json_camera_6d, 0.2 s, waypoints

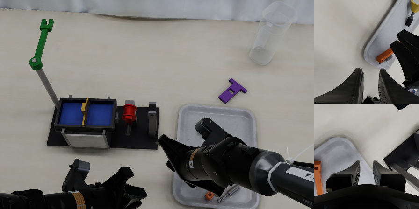R 47 137 704, -27 24 93, -74 -67 -4, 24. L -41 186 648, 71 8 70, 47 -79 -39, 18. Camera 743, 0 -50 -86
{"right": {"position": [0.047, 0.137, 0.704], "rotation": [-0.617, 0.701, -0.359, -0.739, -0.672, -0.042], "gripper": 0.024}, "left": {"position": [-0.041, 0.186, 0.648], "rotation": [-0.521, -0.611, 0.596, 0.474, -0.788, -0.394], "gripper": 0.018}}

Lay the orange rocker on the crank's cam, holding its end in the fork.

{"right": {"position": [0.091, 0.158, 0.701], "rotation": [-0.665, 0.676, -0.317, -0.744, -0.639, 0.196], "gripper": 0.023}, "left": {"position": [-0.041, 0.187, 0.647], "rotation": [-0.512, -0.620, 0.594, 0.482, -0.780, -0.399], "gripper": 0.017}}
